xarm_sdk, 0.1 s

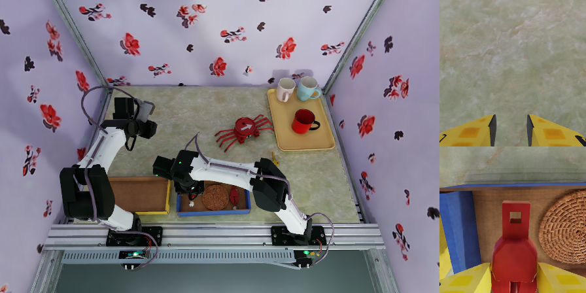R 148 94 91, 10 -1 -100, 4 -100 2, 34. L 397 273 146, 59 -21 -78, -32 -95 0, 24. Camera -174 2 949, 51 -1 -86, -1 -100 1
right.set_servo_cartesian([147.9, 93.8, 91.3, 179.1, -5.5, 2.3])
right.set_gripper_position(307)
left.set_servo_cartesian([397.1, 273.0, 145.8, 179.9, -39.0, -18.8])
left.set_gripper_position(220)

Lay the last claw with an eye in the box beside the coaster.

right.set_servo_cartesian([146.1, 93.2, 86.9, 179.3, -5.6, 2.2])
right.set_gripper_position(250)
left.set_servo_cartesian([397.9, 272.9, 146.4, 180.1, -39.3, -19.0])
left.set_gripper_position(216)
